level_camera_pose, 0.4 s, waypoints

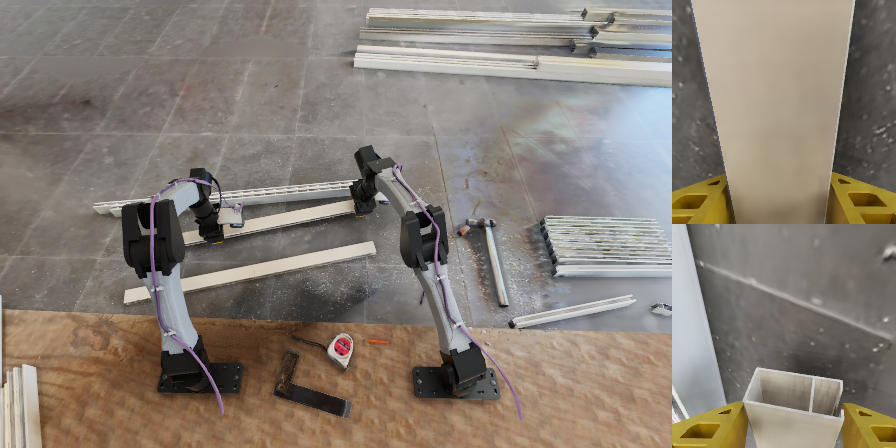R 53 884 693, -27 93 24, 21 30 -93, 42. L -393 900 598, 1 100 10, 21 9 -97, 40. Camera 910, -1 82 57, 100 2 0
R513721423473593524521530407042 L402725400501600510521509403040

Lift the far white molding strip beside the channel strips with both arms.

R511727424469592522521530407000 L401727400497600509523510403000
